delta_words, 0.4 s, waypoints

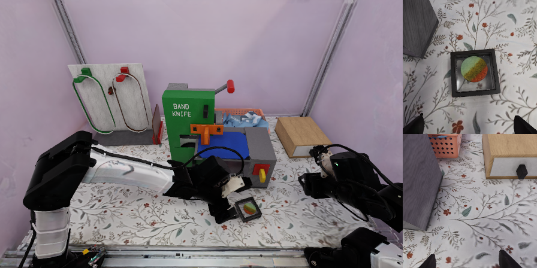R 350 516 386, -7 64 76, 100 0 9, 61. L 92 580 338, 64 76 14, 20 1 -98, 91. Camera 647, -1 64 77, 100 1 0

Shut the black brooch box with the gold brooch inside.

R left 1 tipright 1 close 1 L right 8 down 4 near 2 ccw 1 tipleft 1 open 1
